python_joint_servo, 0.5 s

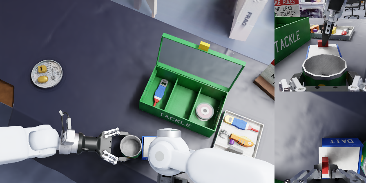R joints 36 66 -89 115 -29 10 -62, 389 -13 51, 24 8 -97, -36 93 -1, 12. L joints 29 -21 55 -101 -45 -27 16, 357 79 24, 35 -89 -28, -93 -36 -1, 74. Camera 170 -13 1026, 35 15 -92, 38 -92 0
right.servo_j([0.634, 1.158, -1.552, 2.008, -0.509, 0.181, -1.086])
right.gripper.move(0.012)
left.servo_j([0.503, -0.374, 0.968, -1.758, -0.783, -0.474, 0.273])
left.gripper.move(0.074)

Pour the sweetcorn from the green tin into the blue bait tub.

right.servo_j([0.611, 1.175, -1.522, 2.003, -0.505, 0.173, -1.110])
right.gripper.move(0.000)
left.servo_j([0.503, -0.374, 0.968, -1.757, -0.783, -0.475, 0.273])
left.gripper.move(0.061)
